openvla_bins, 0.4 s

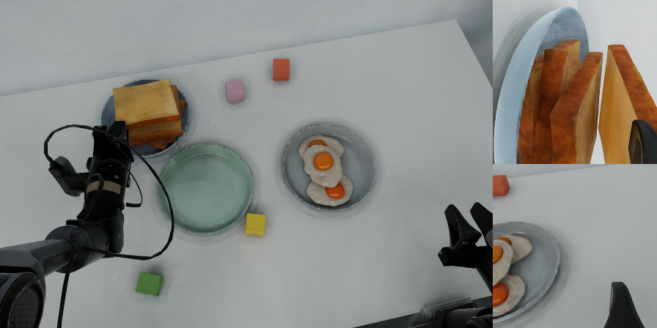R 339 75 572, -11 -70 70, 99 -7 10, 35. L -232 -62 675, -6 -78 62, -1 -62 -78, 8. Camera 697, 0 -37 -93

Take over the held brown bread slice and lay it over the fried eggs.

95 109 119 115 71 136 87 128 127 127 128 128 128 15
